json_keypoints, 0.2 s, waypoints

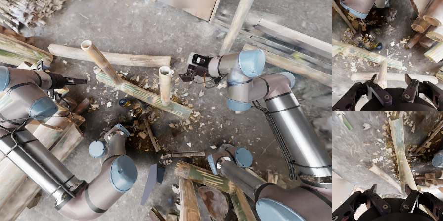R 437 -65 459, 41 56 -72, -79 61 2, 88. L 377 530 406, 47 -3 -88, 1 100 -2, 88. Camera 82 7 969, 25 3 -97, 5 -100 -2
{"right": {"points": [387.5, -132.0, 545.7, 479.7, -98.3, 458.3, 394.8, -32.2, 460.4]}, "left": {"points": [320.6, 533.1, 512.2, 377.8, 583.7, 405.2, 376.2, 476.2, 407.5]}}

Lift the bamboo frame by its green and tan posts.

{"right": {"points": [342.0, -89.6, 575.3, 434.0, -37.3, 497.1, 340.8, 16.5, 497.7]}}
